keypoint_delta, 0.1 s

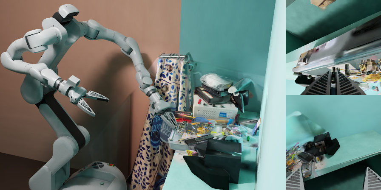R -219 615 1504, 87 38 -31, -43 28 -86, 119. L 190 825 1718, 52 58 -63, 77 0 63, 9. Camera 916, 0 34 94, 100 0 0

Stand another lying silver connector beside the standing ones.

L501503499496500497503500502
